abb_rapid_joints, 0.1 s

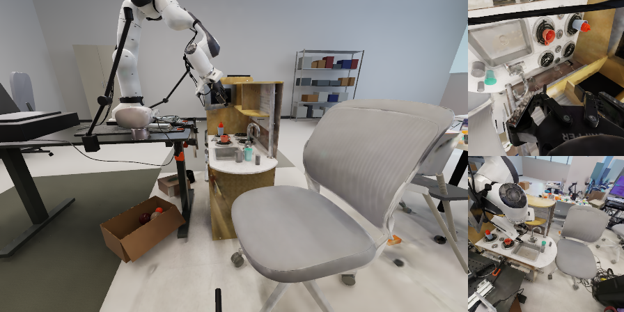R joints 17 18 -35 -132 85 137 -76, 571 -87 376, 49 45 -75, 2 85 52, 67. Camera 503 -1257 468, 9 93 -35, 100 -10 0
MoveAbsJ [16.9,17.5,-34.9,-131.8,85.2,136.9,-76.0], vmax, fine, tool0;
g_MoveTo 67.5;

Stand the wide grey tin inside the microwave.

MoveAbsJ [7.0,34.6,-32.2,-122.2,102.1,131.3,-97.2], vmax, fine, tool0;
g_MoveTo 68.5;
